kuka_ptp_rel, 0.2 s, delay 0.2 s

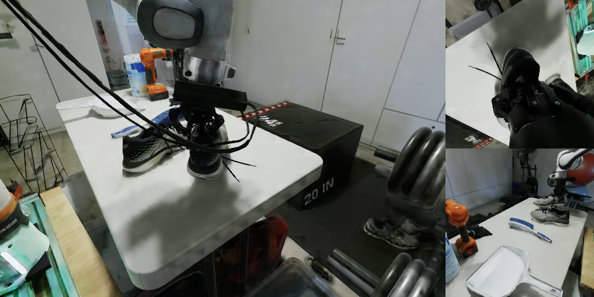R joints 4 -2 -27 -130 4 116 -80, 426 -169 110, -16 14 -98, -79 57 22, 20. Camera 134 -600 403, 58 63 -51, 73 -69 -3

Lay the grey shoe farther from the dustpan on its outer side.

PTP_REL {A1 -5.04, A2 6.12, A3 -1.42, A4 5.02, A5 8.77, A6 -11.53, A7 -0.60}
GRIP(0.1)
